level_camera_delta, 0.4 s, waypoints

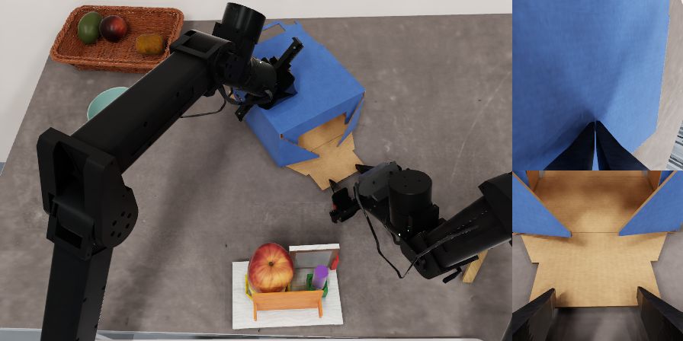R 140 693 379, -44 46 77, 87 1 49, 61. L 37 576 502, 59 73 34, 65 -68 33, 0. Camera 710, -5 87 50, 100 5 0

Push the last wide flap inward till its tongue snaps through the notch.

R482450531501499500499 L497515494496500503500
